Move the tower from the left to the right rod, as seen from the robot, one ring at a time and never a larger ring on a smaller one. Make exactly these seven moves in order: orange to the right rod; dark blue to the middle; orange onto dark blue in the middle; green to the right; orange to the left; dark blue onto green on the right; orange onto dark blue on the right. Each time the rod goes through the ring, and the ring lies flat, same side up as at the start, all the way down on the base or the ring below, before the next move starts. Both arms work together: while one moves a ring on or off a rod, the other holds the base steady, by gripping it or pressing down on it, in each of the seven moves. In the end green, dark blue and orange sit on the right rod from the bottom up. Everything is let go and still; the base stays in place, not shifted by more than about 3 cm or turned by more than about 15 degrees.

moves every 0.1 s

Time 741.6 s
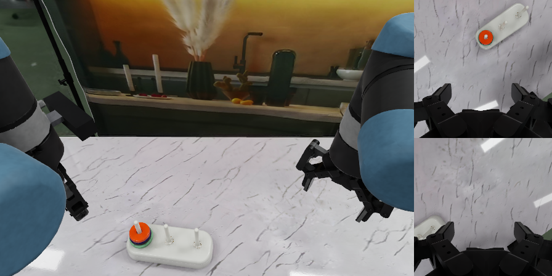C545 R557609315501600499576498435085 L444606315500600504575502434085

R498504501502496501500 L501502501500502499481
R495507501505493502500 L503504503501504498481
R488518503512482505500 L507510506501510496481
R482527504518473507500 L511517509502515493490
R475537506525462510500 L516526514503524490492
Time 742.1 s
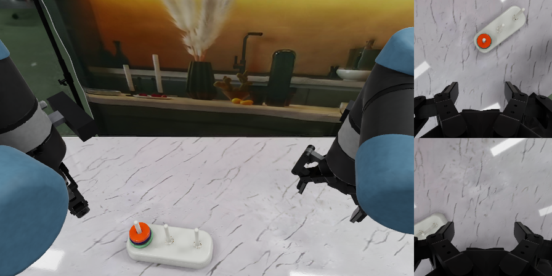C545 R555612316497600507583506445085 L445607316503600505570501429066

R470545507530455512500 L520534517503531487500
R466549508534450513500 L523540519504537484500
R464552509536447513500 L524543520505541482500
R463553509537446514500 L522542519505540483500
R462553509538446514500 L520540516505537484500
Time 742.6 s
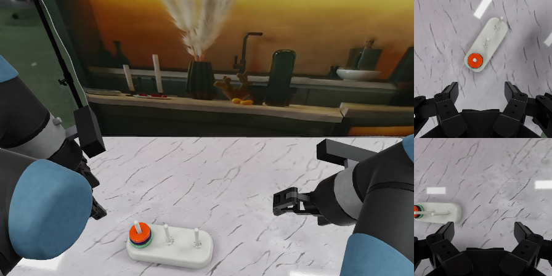C545 R545626319473591532596529499085 L452617322521598505540496408066

R463551508538446514500 L516535513504530487500
R463550507539446514500 L513530510503524489500
R466546506538448514500 L512531509502520491500
R467544505537449514500 L512534509502518492500
R472538504531457513500 L514542511502519491500
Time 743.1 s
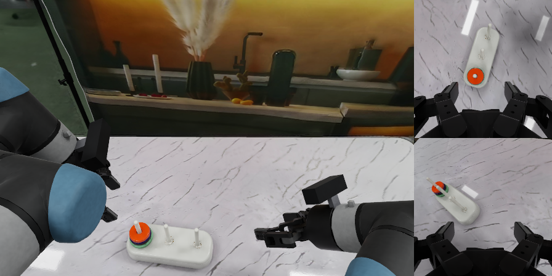C545 R535640321441571538575531559085 L456626326533594502514497401066

R476532503526464511500 L516550512502521491500
R475535503521471510500 L515552511502521491500
R472538503518475508500 L514551510502521491500
R463552504518473508500 L510542507501517493500
R455563504521469509500 L507533504501513494500
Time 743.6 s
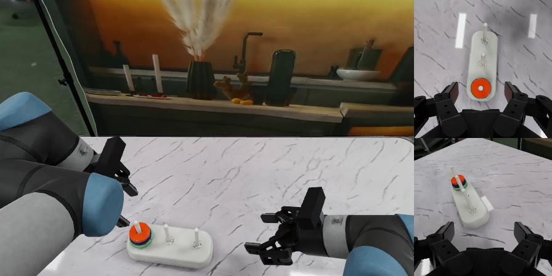C545 R527651323423556531548519585085 L461640330541591497493500400066

R451568504522467509500 L504523502500508496500
R450569503522467510500 L502515500500505498500
R458557502518472508500 L501510499
R467546501514478507500 L500506498
R478530500509486504500 L500505498
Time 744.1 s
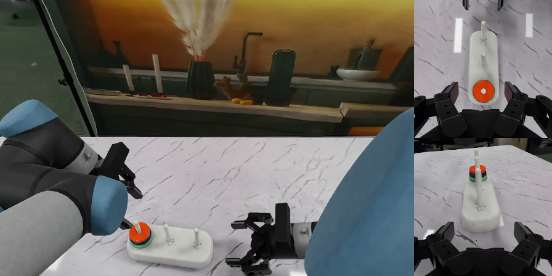C545 R515669324412544515518503598085 L462644331543590495487501401066

R486519500505492503500 L500504497
R492510499503496501500 L500503498
R495505499 L500502498
R497502499
R498501499
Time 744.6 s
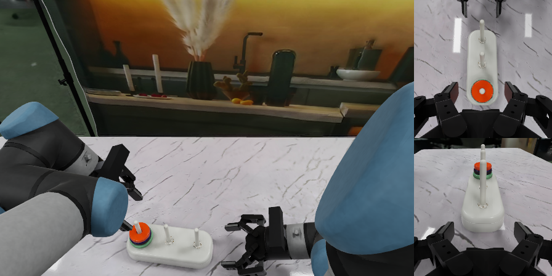C545 R512673324410543512513500599085 L462644331543590494487500401066

hold
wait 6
R496501501 L500502501
R491501502 L499505501
R479503503 L499513501
R467505505 L498521500
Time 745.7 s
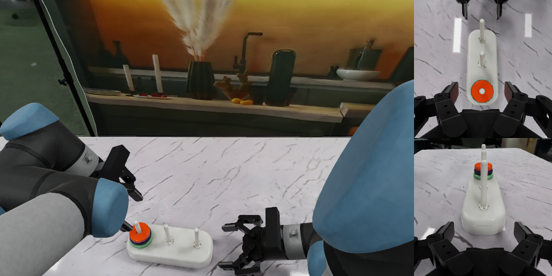C545 R510673324410543512513500599085 L462646331543590494487500401066

R463507505 L498530500
R461508505 L498536499
R470511504 L498540499
R479514502 L498542499
R488514501 L498541499
